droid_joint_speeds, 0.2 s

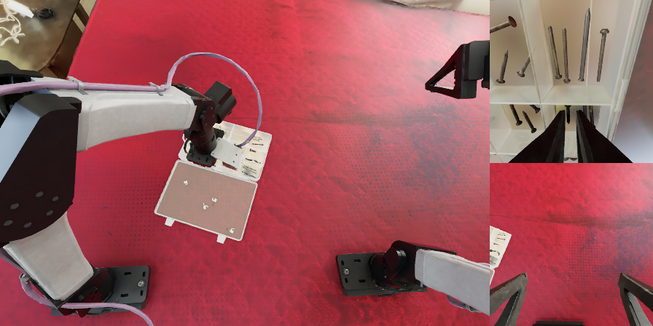R joints -12 75 91 -78 -6 -12, 279 -351 319, 48 0 -88, 2 -100 1, 90. L joints -37 119 76 -44 -1 74, 307 85 16, 5 -1 -100, -93 35 -5, 10. Camera 50 12 562, 40 -4 -92, -5 -100 2

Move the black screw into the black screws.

[0.00, 0.00, 0.00, 0.00, 0.00, 0.00, 0.00, 0.00, 0.00, -0.01, 0.00, 0.00, 0.00, 0.89]
